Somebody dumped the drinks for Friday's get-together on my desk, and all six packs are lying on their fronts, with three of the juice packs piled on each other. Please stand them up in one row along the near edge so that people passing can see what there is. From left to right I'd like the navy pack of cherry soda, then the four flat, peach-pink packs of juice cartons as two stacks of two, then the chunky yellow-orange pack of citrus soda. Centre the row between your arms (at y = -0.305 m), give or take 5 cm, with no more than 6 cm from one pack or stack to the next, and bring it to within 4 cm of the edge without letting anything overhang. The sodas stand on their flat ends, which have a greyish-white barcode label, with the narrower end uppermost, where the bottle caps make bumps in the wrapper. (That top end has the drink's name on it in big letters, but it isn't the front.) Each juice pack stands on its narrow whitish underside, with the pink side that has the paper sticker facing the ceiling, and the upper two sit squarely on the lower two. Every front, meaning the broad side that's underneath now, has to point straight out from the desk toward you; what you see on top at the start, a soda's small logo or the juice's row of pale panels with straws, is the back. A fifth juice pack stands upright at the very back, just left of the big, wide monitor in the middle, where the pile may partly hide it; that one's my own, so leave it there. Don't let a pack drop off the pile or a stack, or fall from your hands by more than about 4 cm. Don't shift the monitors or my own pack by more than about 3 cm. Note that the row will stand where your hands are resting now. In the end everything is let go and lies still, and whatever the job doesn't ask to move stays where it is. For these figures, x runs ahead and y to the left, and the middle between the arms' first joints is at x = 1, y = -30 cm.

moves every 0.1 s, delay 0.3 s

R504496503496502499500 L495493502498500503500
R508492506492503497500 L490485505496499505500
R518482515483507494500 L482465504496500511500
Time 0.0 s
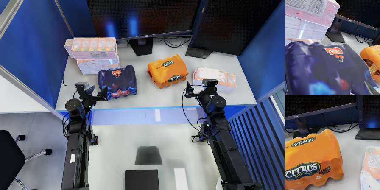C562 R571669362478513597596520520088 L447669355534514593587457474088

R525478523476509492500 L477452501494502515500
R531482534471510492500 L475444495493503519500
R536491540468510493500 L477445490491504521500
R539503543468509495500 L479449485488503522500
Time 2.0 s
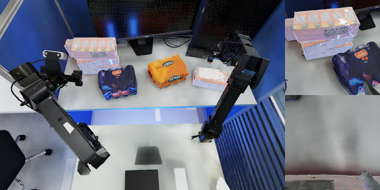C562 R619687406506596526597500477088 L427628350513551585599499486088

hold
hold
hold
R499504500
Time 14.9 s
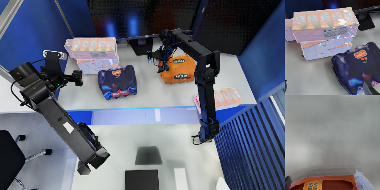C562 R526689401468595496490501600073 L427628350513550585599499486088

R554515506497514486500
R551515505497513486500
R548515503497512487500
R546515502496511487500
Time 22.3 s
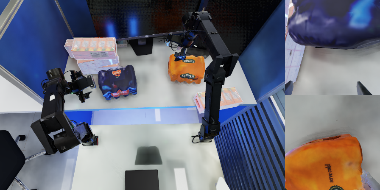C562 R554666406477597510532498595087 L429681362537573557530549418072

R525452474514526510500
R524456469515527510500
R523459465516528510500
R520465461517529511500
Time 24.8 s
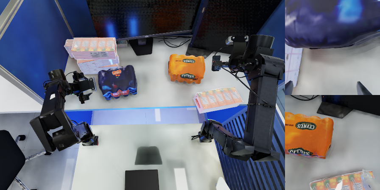C562 R592630362504572569600494501087 L429683362538574556523552417072

L510517517
L511515517
L512508513
L512503510501499499500
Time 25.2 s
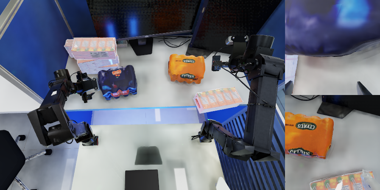C562 R592630362503572569600494501087 L432688366538574555522551417072

L513498506502501497500
L514496503501503496500
L515495503501504495500
L519495504502506494500
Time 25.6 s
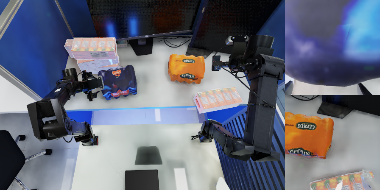C562 R592630362503572569600494501087 L436692370538574556521552417072

L523495505502508494500
L525495505501509495500
L526495504500510495500
L526496503500510494500
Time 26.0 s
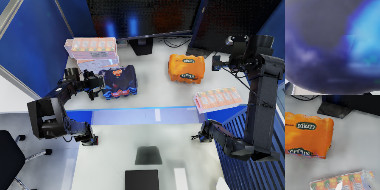C562 R592630362503572569600494501087 L438692372539573556522552417072

L528497504500510494500
L531497504500511494500
L535496505500513494500
L537496504500514494500
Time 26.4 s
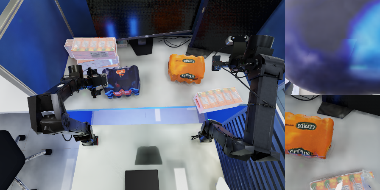C562 R592630362503572570600494501087 L443691375542573554516552416072

L538496504500514494500
L539497503499515494500
L540497502499515494500
L540497500499515494500
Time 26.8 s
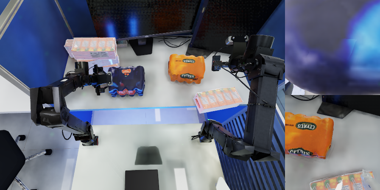C562 R592630362503572570600494501087 L450691378547573549508552415072

L538497498499514495500
L536497497498514495500
L532498497498512495500
L528499496498511496500
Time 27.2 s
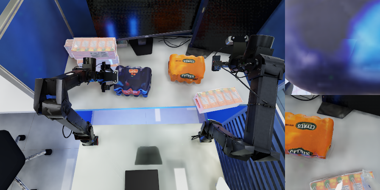C562 R592630362503572570600494501087 L460691382552573543498552415072

L526499495498510496500
L524499494498509496500
L521499493498508496500
L518499493498507496500
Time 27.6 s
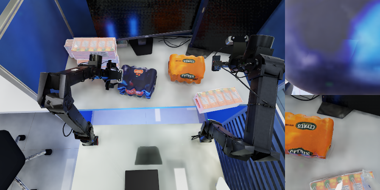C562 R592630362503572570600494501087 L466692385556574539490552415072

L515499492498506496500
L514499491498505496500
L511500493498504497500
L508500494498503498500
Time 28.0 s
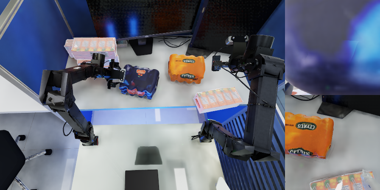C562 R592630362503572570600494501087 L469692385557574537486553416072

L505501495498502498500
L503502496498501499500
L503501496
L504501496
L504502496
L504502496
L504502496
L504501496
L503501496
L503501496
L503501497
L503501497
L503501497
L503501497
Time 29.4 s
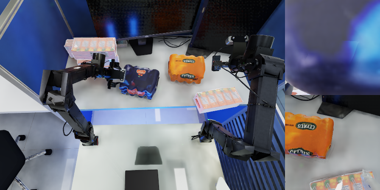C562 R592630362503572570600494501087 L469692386556574537486552416072

L503501497
L503500497
L503500497
L503500497
L503500497
L502500497
L502500497
L502500498
L502500498
L501500498
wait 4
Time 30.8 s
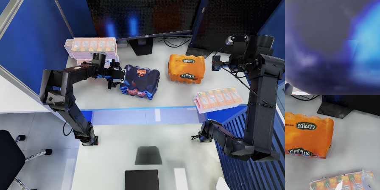C562 R592630362503572570600494501087 L470692385557574536486552416072

R492505500499500501500 L498499501
R484510500498499502500 L495499502
R468523500495500504460 L490495501
R455532500493500505460 L485491502
R447535500493502505460 L481479505504499501500
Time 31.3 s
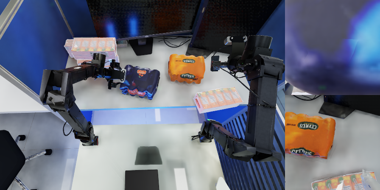C562 R589631362502572569600494503087 L470692385558574536486552415072

R444533501495503505460 L477470507506498503500
R442529500497504504460 L471465508506495505500
R441526498499505503475 L465466508505492506500
R440523495501505503494 L458461509504484507515
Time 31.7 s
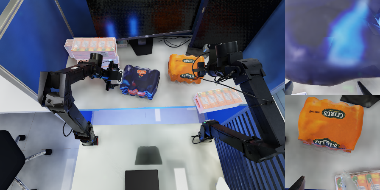C562 R569643361494578562600500510034 L469688380562573528484547413072

R439521493503505502500 L452457510503477507515
R439520491505506502500 L443453510502468508508
R439520490506506502500 L437452507501462508500
R440519488508506502500 L435451500501459507500
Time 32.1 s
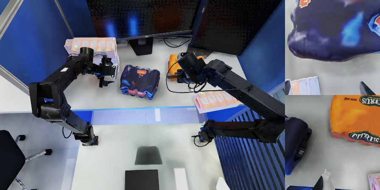C562 R544654358491580559599504510000 L461674378561572533490548413082

R440520487510506502500 L436451493501458506500
R444526488512507501500 L438452485502458506500
R446530489513507501500 L440452479502457505500
R453538493516508500500 L444455473503458504500
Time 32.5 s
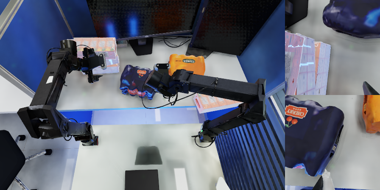C562 R519664352491577563600504508000 L446656375544574551523546414086

R459544496519508499500 L447458470504459503500
R474549502521509497500 L457468476504467504500
R485549507523509496500 L465477484504474505500
R496535509520507497500 L471487494503482506500
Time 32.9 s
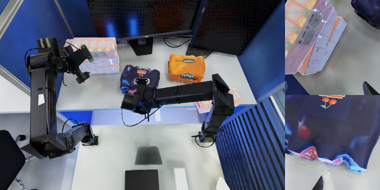C562 R498679346496567574600502503000 L432639364521573565558544431086

R502522508516505498500 L475490501503487507500
R502504505511503499500 L477492504503490508500
R503498503507501499500 L477491504504490508500
R502493502505500499500 L477491504504490508500
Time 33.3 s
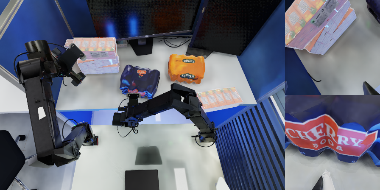C562 R492699347506549587600498494000 L428634358510573568571543444086

R502494501504500499500 L478491504504490508500
R503494501503500498500 L483492504503493507500
R503494501503500498500 L487495503502495505500
R502495500 L492498502501497503500
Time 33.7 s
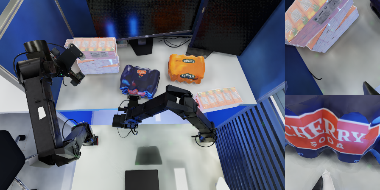C562 R492701348507545589600499492000 L426633358507573568572544446086

R501496500 L496499501
R500498500 L498500500
hold
hold
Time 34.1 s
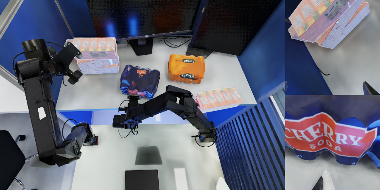C562 R492700349508543590600498492000 L422632359500571570572549451086

hold
R500503501501500500500
R500506502
R501514505503500499500
R502521507504500498500
R503520511503500498500
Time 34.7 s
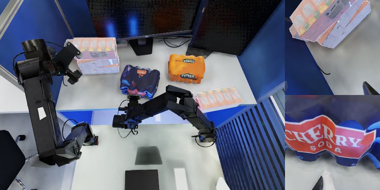C562 R492699349508542590600499492000 L422632359499571570572549451086

R503514513
R503507517
R504505518
R503501516502500500500
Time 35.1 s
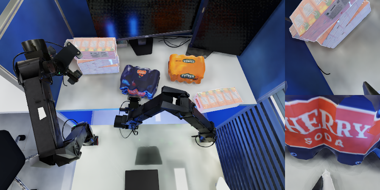C562 R493705351508539592600498492000 L422632359499571570572549451086

R502499514
R501493511504500501500
R501488512506501502500
R502483513510503502500
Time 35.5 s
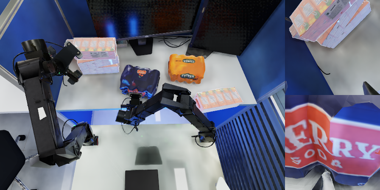C562 R494706357508536593600498492000 L422632359499571570572549451086

R502477513513505502500
R504472514516506503500
R506467515520507503500
R508461516523509503500
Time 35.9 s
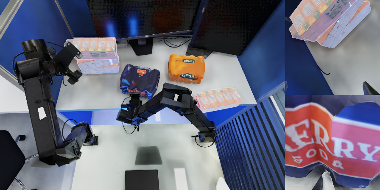C562 R493706358505535594600498495000 L422632359499571570572549451086

R511456516524511503500
R514453516519512504500
R515453516513512505500
R515457517508510504500
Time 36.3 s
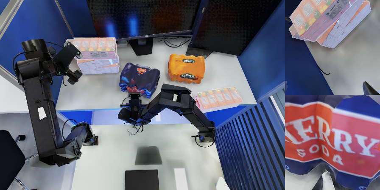C562 R492703360500525597600498500000 L422632359499571570572549451086

R514459518505508504500
R513463519503507504500
R512468520502505503500
R510475521502503501500
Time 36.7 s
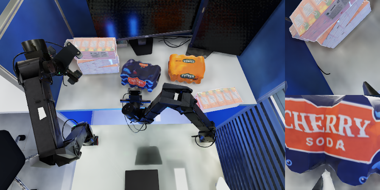C562 R493692365504514599600499496000 L422632359499571570572549451086

R508478523501501500500
R507482524500500499500
R506484526
R505486527499499499500
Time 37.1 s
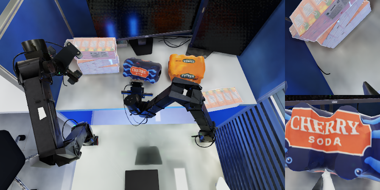C562 R496681371508512599600500492000 L422632359499571570572549451086

R504488526
R502490524
R500491522500497500500
R498493517500496500500
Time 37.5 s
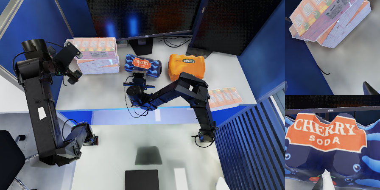C562 R500675381511512599599498490000 L422632359499571570572549451086

R498494513500496501500
R496497507500497501500
R495498504
R495499502
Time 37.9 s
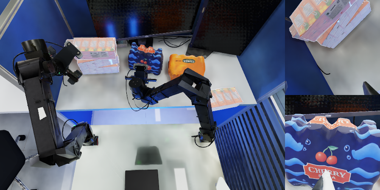C562 R502673388511513599599497490000 L422632359499571570572549451086

R496500501
R496500501500497501500
R496500501500497501500
R497500501
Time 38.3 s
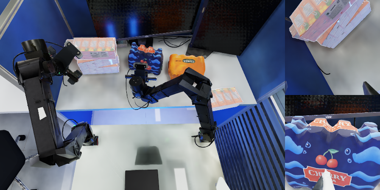C562 R502672389511513599599497490000 L422632359499571570572549451086

hold
hold
hold
hold
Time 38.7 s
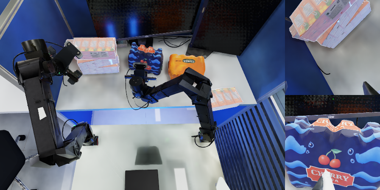C562 R501672389508513599600498492000 L422632359499571570572549451086

R499495496
R498491492
R495483490498498498500
R495478490497496496500
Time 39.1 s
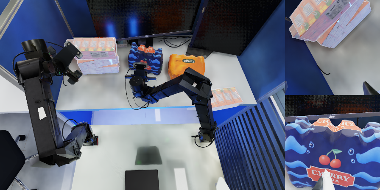C562 R501672389508513599600498492000 L422632359499571570572549451086

R494475507492489492540
R492477522487482488540
R493483535481476485540
R493490539478473483540
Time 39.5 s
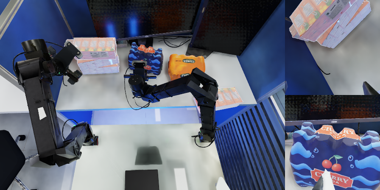C562 R499665386504515599600495497006 L422632359499571570572549451086

R494496535477470484540
R495498530476469485528
R499501524477468486512
R503505519477467486500
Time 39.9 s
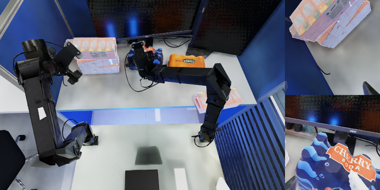C562 R497656401480537591594482528068 L422632359499571570572549451086

R510508513478466488500
R515508507479465491500
R519512501481465494500
R521514495483466497500
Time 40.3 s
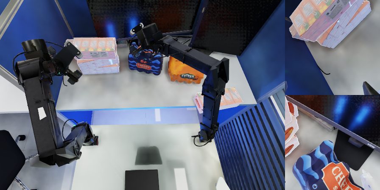C562 R498653413457563565573481566087 L422632359499571570572549451086

R517514490487474499500
R512512488490481500500
R503506490494489501500
R500504492496494501500
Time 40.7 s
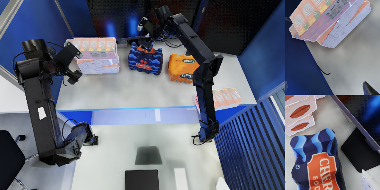C562 R506655418443576530540494591087 L422632359499571570572549451086

R498501495498498501500
R498500496
R498501497
R498498497
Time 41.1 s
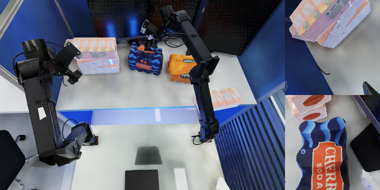C562 R508657416440578519529499596087 L422632359499571570572549451086

R498498497
R499498498
R499499499
hold
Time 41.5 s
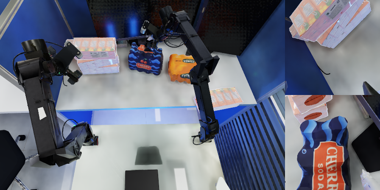C562 R508658415440578517528501596087 L422632359499571570572549451086

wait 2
R500505500
R500510500
R500518502
R500523503
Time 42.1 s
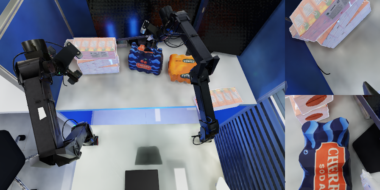C562 R508658415439578517528501596087 L422632359499571570572549451086

R500521504502501500500
R500517505
R500511504
R501508503
